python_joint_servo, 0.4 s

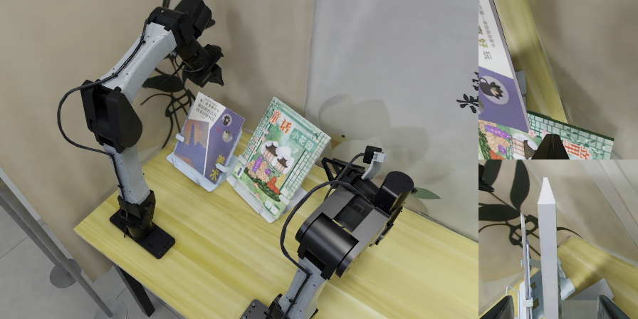R joints -9 99 43 53 -81 32, 371 -124 197, 32 95 -1, 77 -26 -58, 46. L joints 8 93 107 -77 17 -71, 370 236 285, 47 -22 -85, 84 -20 51, 0. Camera -238 -290 896, 52 39 -76, 60 -80 0
right.servo_j([-0.164, 1.736, 0.746, 0.926, -1.414, 0.555])
right.gripper.move(0.046)
left.servo_j([0.145, 1.629, 1.869, -1.336, 0.289, -1.235])
left.gripper.move(0.000)

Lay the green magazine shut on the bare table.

right.servo_j([-0.156, 1.740, 0.745, 0.971, -1.428, 0.578])
right.gripper.move(0.045)
left.servo_j([0.134, 1.643, 1.878, -1.298, 0.310, -1.332])
